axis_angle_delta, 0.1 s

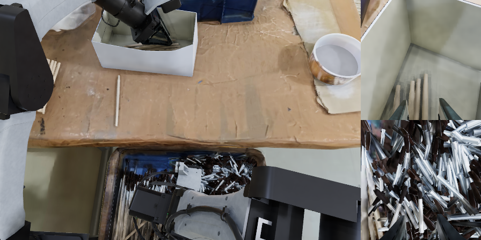R 108 15 -120, 17 0 -99, -5 -100 -1, 29. L 499 76 48, 5 -64 -76, -94 -28 18, 29. Camera 59 10 553, 39 4 -92, 4 -100 -2

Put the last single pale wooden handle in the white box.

right position: 0.3 -1.4 1.8; rotation: -0.40 -0.15 0.90 0.9; gripper: 3.0
left position: -0.1 0.0 2.6; rotation: 0.40 0.19 0.90 3.6; gripper: 3.0
